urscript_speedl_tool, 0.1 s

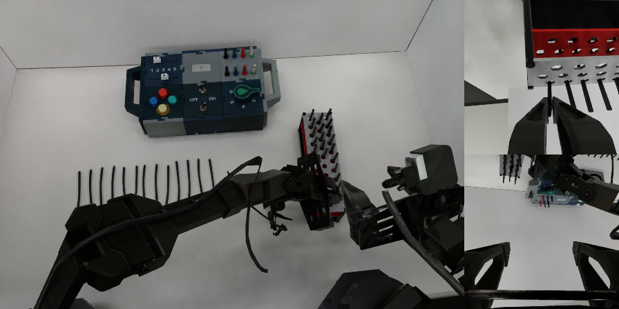R 188 545 218, -30 57 77, -95 -6 -32, 71. L 207 811 290, 66 74 12, -9 -8 99, 3. Camera 931, -2 90 43, 100 2 0

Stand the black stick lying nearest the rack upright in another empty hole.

speedl(in_tool([0.000, 0.000, 0.000, 0.00, 0.00, 0.00]), a=5) # right
rq_move(0) # right
speedl(in_tool([-0.002, 0.002, -0.003, 0.00, -0.05, 0.06]), a=5) # left
rq_move(199) # left
